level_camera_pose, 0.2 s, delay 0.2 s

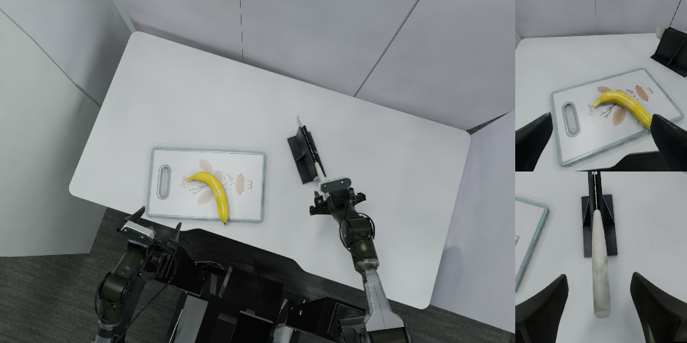R 197 1270 148, -16 84 52, 96 1 27, 61. L -260 1202 69, 32 55 77, 92 2 -39, 100. Camera 1437, 0 99 16, 100 0 0
R549817287484584552596501527061 L435800267532555577592502461100

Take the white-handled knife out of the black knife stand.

R548818289484583553596500528060
